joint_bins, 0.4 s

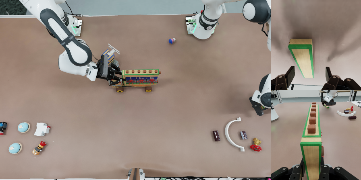R joints 3 21 32 -124 90 142 -136, 455 -52 170, -2 86 -51, 100 2 0, 32. L joints 9 43 13 -100 52 133 53, 560 902 25, -19 67 -72, -96 -27 1, 66. Camera 861 37 1038, -35 -2 -94, -1 100 -2

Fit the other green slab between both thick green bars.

128 128 128 128 128 128 128 0 127 128 128 128 127 128 128 190
